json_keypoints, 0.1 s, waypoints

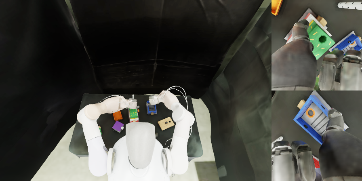R 587 -151 96, 50 1 -86, 3 -100 0, 93, tips -62 -44 199, -61 -157 198, -22 -78 97, -3 -80 91, 16 -85 80. L 521 55 142, 49 8 -87, 16 -99 0, 88, tips -58 49 197, -57 152 197, -25 78 97, -3 80 93, 15 86 83. Camera -113 10 1352, 56 0 -83, 0 -100 -1
{"right": {"points": [526.5, -153.2, 199.5, 585.3, -95.0, 95.9, 588.7, -207.8, 95.9], "thumb": [-62.2, -44.3, 199.2], "index": [-60.6, -156.5, 198.0], "middle": [-21.8, -78.3, 97.4], "ring": [-2.6, -79.8, 90.8], "little": [15.7, -85.5, 80.3]}, "left": {"points": [461.9, 45.1, 246.3, 529.5, 1.2, 142.2, 512.6, 108.0, 142.4], "thumb": [-57.7, 48.6, 197.4], "index": [-57.0, 152.3, 197.2], "middle": [-24.7, 78.4, 97.3], "ring": [-2.9, 80.1, 93.4], "little": [15.0, 85.5, 83.0]}}

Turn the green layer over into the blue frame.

{"right": {"points": [526.1, -152.8, 199.2, 584.9, -93.6, 95.5, 588.4, -208.6, 95.6], "thumb": [-62.1, -44.5, 199.2], "index": [-60.4, -156.2, 198.1]}, "left": {"points": [461.9, 45.3, 242.8, 529.4, 0.1, 138.5, 511.7, 109.8, 138.7], "thumb": [-57.5, 49.1, 197.5], "index": [-56.8, 151.7, 197.3]}}
